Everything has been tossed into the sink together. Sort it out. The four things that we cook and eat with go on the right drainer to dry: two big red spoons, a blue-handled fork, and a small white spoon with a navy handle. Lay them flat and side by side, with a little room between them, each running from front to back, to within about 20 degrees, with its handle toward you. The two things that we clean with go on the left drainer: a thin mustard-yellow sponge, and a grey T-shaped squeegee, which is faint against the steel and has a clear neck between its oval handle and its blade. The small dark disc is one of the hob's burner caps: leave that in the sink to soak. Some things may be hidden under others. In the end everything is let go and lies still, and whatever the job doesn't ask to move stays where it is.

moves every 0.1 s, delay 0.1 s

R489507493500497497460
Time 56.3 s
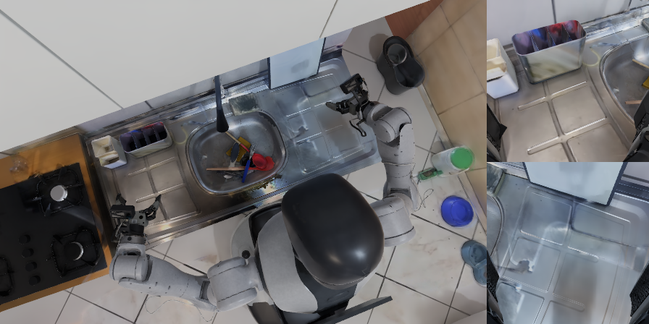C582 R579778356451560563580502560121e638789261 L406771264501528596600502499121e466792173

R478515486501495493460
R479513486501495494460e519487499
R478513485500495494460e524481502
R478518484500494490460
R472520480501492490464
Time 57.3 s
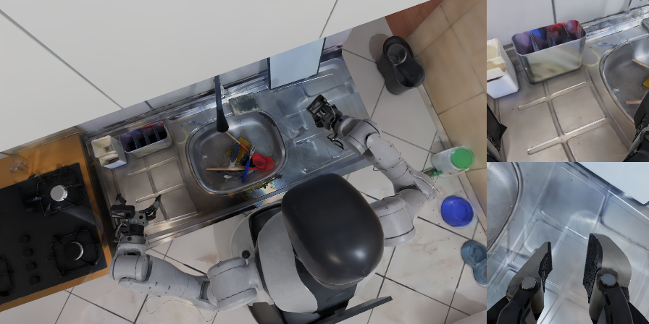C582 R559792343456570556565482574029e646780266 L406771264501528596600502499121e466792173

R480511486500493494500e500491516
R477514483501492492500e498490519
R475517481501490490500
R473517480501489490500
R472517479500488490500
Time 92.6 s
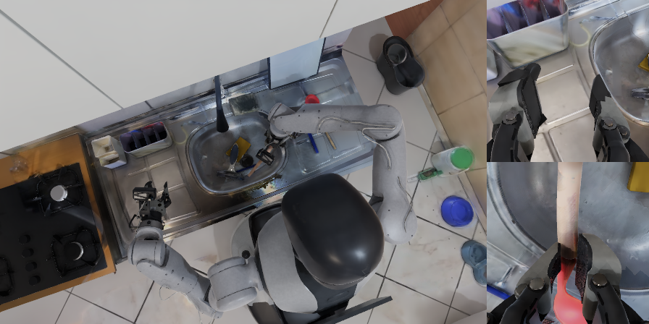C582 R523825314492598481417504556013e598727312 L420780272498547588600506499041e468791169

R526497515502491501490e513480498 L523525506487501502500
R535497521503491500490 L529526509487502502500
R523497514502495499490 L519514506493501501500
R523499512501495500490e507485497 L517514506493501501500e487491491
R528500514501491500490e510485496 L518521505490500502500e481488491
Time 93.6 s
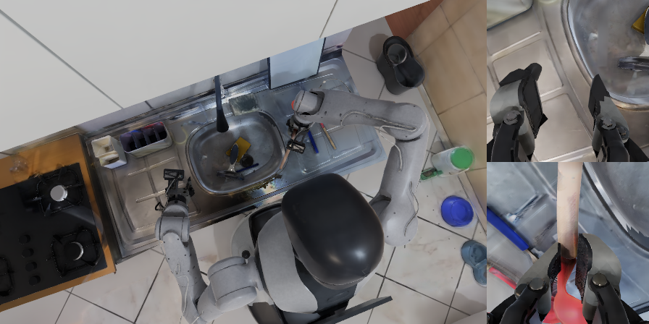C582 R547823327494598483405499531013e611717310 L437800277495573568600509497040e457784164

R523500514502494500490 L515514503493502501500
R521501512501495500490 L514513505494502501500e478490507
R527502515502493501490e501488496 L515519504491500501500e472487511
R535502519502492500490e503486495 L520524504489502502500
R524500513502495499490 L512514503494501502500
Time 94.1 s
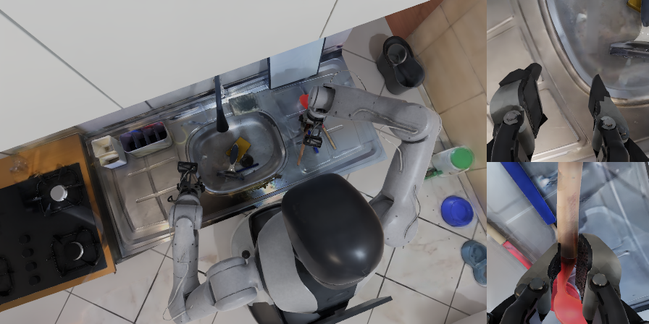C582 R560824334495599484402498518013e613711308 L446810279494583555599511494040e447780168

R522501513502495500490 L512512504494501501500e480491515
R528503514501492501490 L515517504491500501500e476490522
R536504517501491500490 L517521505490502502500
R535504518502491500490 L519521507491502502500
R534504518502491500490 L520521507491501501500e491501532
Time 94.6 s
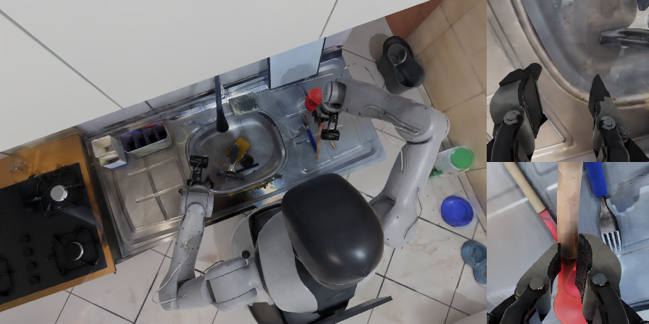C582 R574825341497599486400497503013e616709307 L453819280492590543599512491040e439779179

R531504516501492500490 L519518507492501501500e488497531
R532505516501491500490 L515517507491501502500
R533508516502489500490 L517518509491500501500
R529508513501491500490 L515515509494501501500
R527510511501491500490 L514516509493502502500
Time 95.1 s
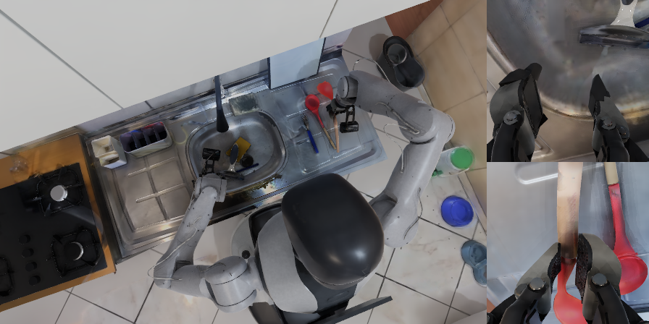C582 R589827349499599489401497484013e619710306 L462828284492595529599512489040e435778195

R529513513501488500490 L519519509491501502500e489483544
R525516510501489499490 L519518512492501502500e494485546
R519516508501491499490 L518516514493501502500
R510513504500493500490 L517515514494501502500
R507511503500495500490 L517515513494501501500
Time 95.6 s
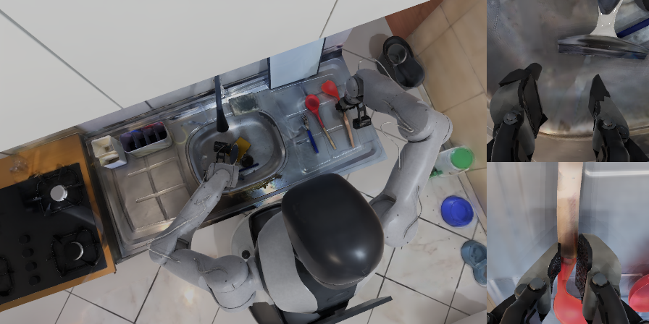C582 R600833354501600490406498467013e620714307 L471837288490598516598512487040e433773214

R503507501500497500516 L515512512495500501500
R502503500500498500516 L513510512496500501500e508494526
R501501501500499500513 L511508511
L509507511498500501500
R499488500 L509506508498500500500e506493519
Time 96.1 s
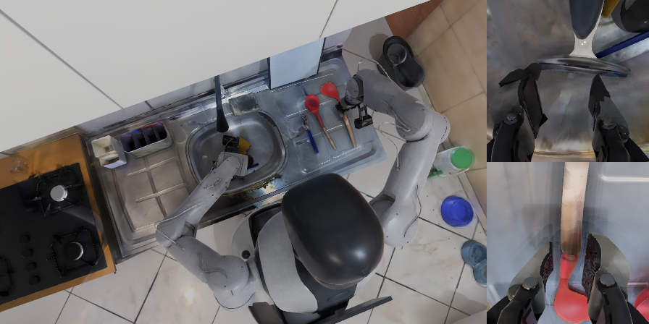C582 R601835354502600490407498463027e620716308 L478843294489599508598512485040e437771226

R498479499 L508505507498500500500e502489518
R498478501 L503503506
R499482499 L502502504
R499485498 L502502503
R498487499 L502502502499500500500e498486512
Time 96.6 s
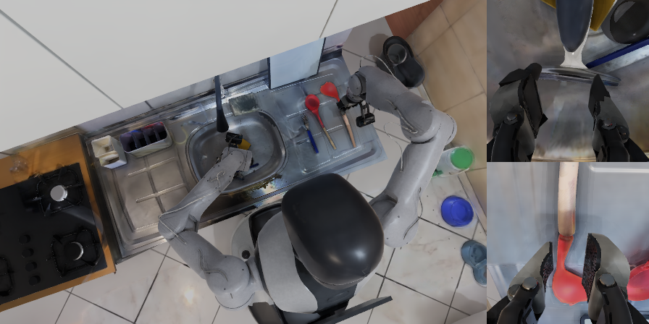C582 R600827354501600490407497463027e621711306 L481845296489599506598512485040e439769232

R499490499 L502501502e496483514
R499492499 L497499503
R499494499 L498500502
R499495499
R499494498 L500501501e498487509
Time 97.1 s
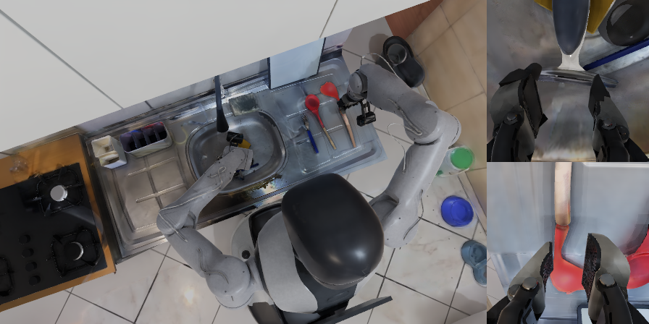C582 R599822354501600490407498463027e621708304 L482845297489599505598512485040e438765236

R499494499 L501501502e498484511
R500495499 L497499503
R500498499
hold
hold
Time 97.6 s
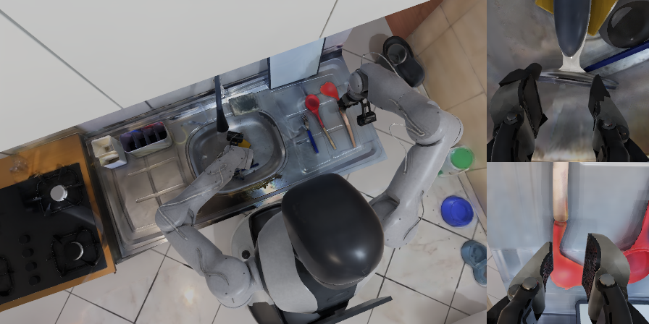C582 R598820353501600491407498463027e622706304 L482845298489599505598512485040e438762238

hold
hold
hold
hold
L498510499500500496500
L497520498501500492500
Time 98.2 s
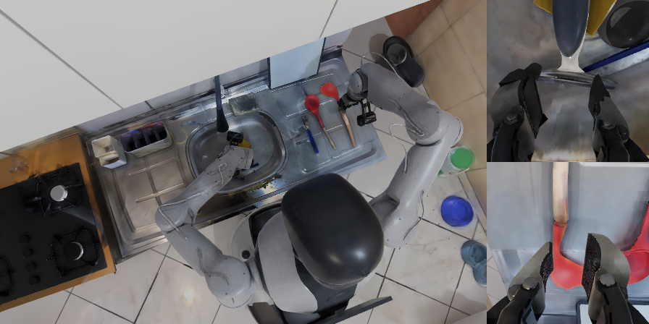C582 R598820353501600490407498463027e621706304 L483846298490599506598511485040e437762238

L494526495501499492500
L495526495501499493500
L497522497500499496500
L497518497
L500513499
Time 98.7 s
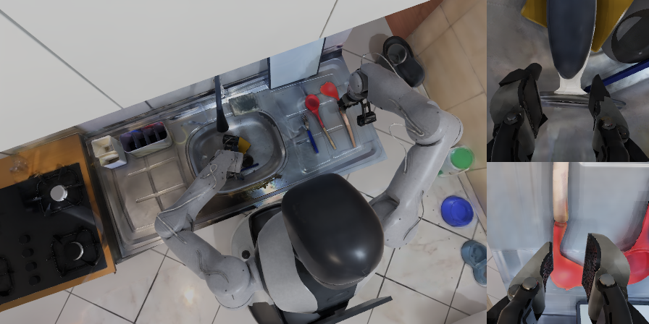C582 R598820353501600490407498463027e621706304 L481857297500600508599501485040e437766232

L501511499
L501506499500500499461
L500503498500501499461
L500501499500500500474
L500501498500500500477
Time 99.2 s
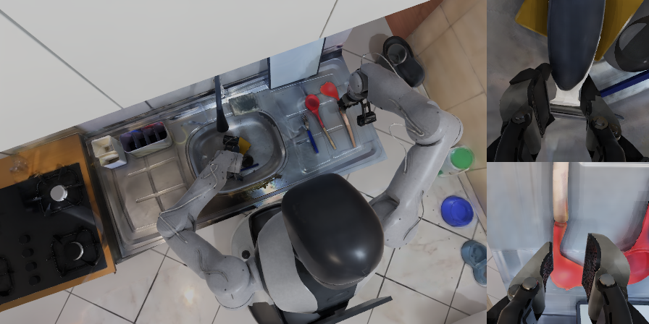C582 R598820353501600490407498463027e621706304 L481860297501600508599500485024e438768232

L500501498500500500478
L501501498500500500478
L500492499
L500483499
L499470498
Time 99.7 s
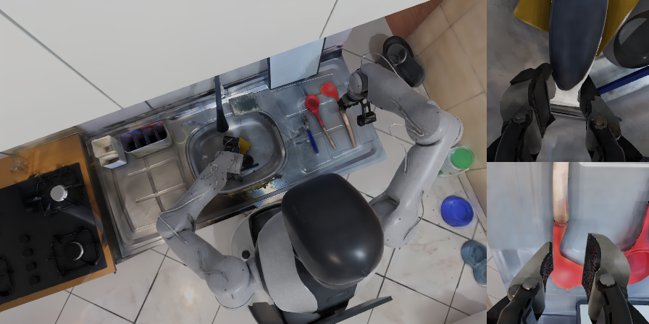C582 R598820353501600490407498463027e621706304 L481859296501600507599500485023e437767231

L498461497
L497454491501501502490
L496451486501500503490
L496452481502500504490
L494455478502501504490
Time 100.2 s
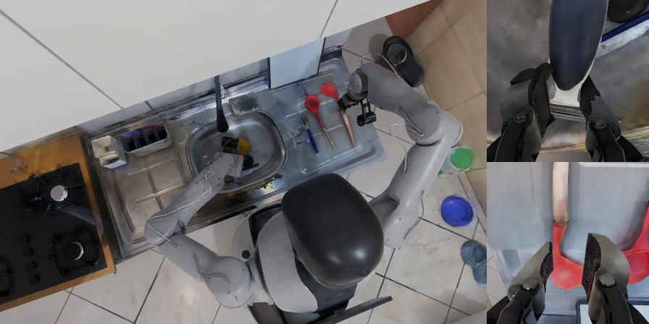C582 R598820353501600490407498463027e621706304 L480839290498600507599503486023e430759229

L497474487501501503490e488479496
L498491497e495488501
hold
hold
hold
